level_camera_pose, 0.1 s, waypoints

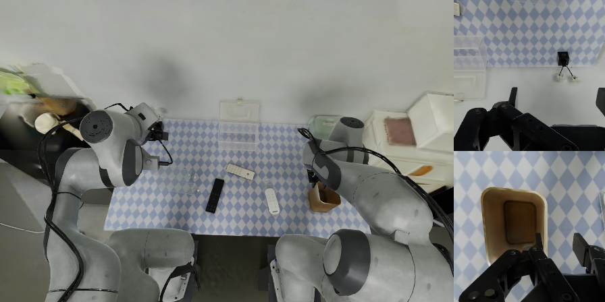R 380 953 365, -1 97 -22, -100 0 5, 40. L -259 725 455, 2 88 48, -100 -1 6, 87. Camera 1136, 1 88 48, 100 -1 0
R595738341499597478400500505040 L435681364502588548400499506087

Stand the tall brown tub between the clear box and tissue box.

R598741342499597474400500504040
